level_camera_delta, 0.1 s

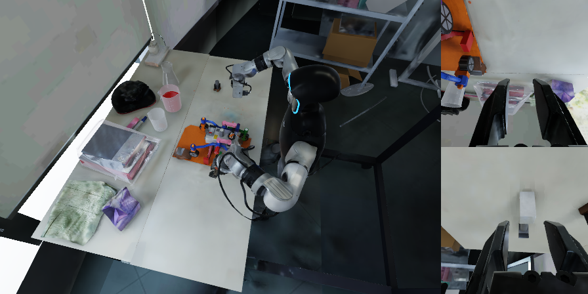R 87 840 905, 3 91 41, -100 1 7, 35. L -34 754 369, -48 87 10, -20 0 -98, 21. Camera 902, 0 85 53, 100 0 0

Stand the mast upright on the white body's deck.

R500526514500503499501 L500500500500500500501
